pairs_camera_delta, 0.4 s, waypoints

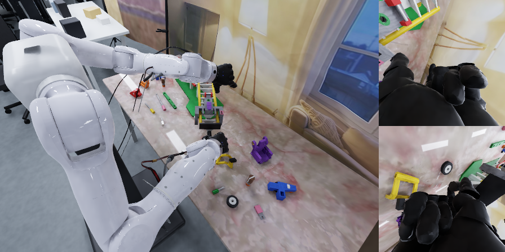R 100 52 845, -40 -38 83, -84 -20 -50, 18, tips -12 -136 178, -11 -167 180, -18 -134 104, -4 -136 98, 14 -135 95. L 161 -191 849, 12 51 85, 91 -39 11, 54, tips -7 119 200, -2 187 189, 1 131 108, 14 131 99, 30 132 94. Camera 773, 0 -66 -75

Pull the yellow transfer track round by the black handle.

R: position x=-72 y=-4 z=+7 rotation rx=+2.3 ry=+0.0 rz=+7.7 grip=-4 thumb thumb_x=+0 thumb_y=+0 thumb_z=+0 index index_x=+0 index_y=+0 index_z=+0 | L: position x=+0 y=+0 z=+0 grip=+2 thumb thumb_x=+0 thumb_y=+0 thumb_z=+0 index index_x=+1 index_y=-1 index_z=+0
